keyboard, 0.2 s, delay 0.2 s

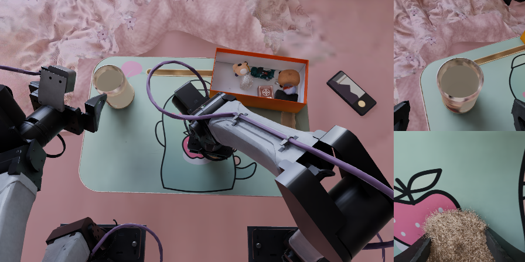R 30 699 161, 1 100 -1, 98 -1 -20, 38. L -250 549 252, 32 51 80, 93 -1 -37, 89. Camera 920, -1 96 28, 100 1 0

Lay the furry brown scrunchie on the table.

R> x1
